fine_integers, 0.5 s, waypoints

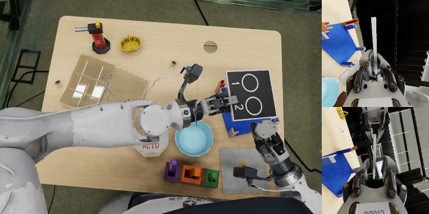R 356 -195 167, 79 57 23, -10 -26 96, 35. L 416 -127 189, 39 -90 -20, -10 -25 96, 8. Camera 125 50 1030, 29 2 -96, 8 -100 0
35610,-19546,16696,8601,13979,19245,3471,41649,-12740,18898,17798,1959,4368,753

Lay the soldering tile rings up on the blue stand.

38694,-17308,17510,8794,13856,19422,3389,41650,-12739,18898,17799,1943,4364,0
